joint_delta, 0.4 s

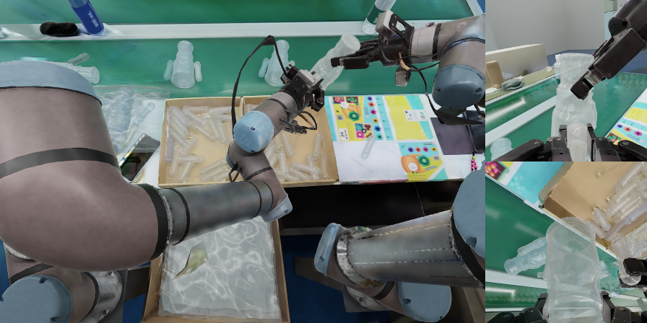R joints 62 -86 116 -122 -37 -68, 580 -306 236, 41 69 -60, -72 64 25, 59. L joints 23 -53 102 -208 -67 -179, 523 -237 213, 70 -63 -33, -70 -70 -15, 24. Camera 86 -9 757, 35 -3 -94, -4 -100 2

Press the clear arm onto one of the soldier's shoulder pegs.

R500500500500500500460 L505516478504495501477
